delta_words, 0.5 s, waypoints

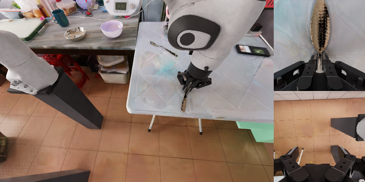R -212 142 -167, -5 100 2, -99 -5 11, 85. L 211 407 272, 0 100 0, 95 0 -32, 9. Camera 441, -3 84 54, 100 3 0

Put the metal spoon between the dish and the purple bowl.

L left 13 up 49 away 16 tipaway 0 close 9
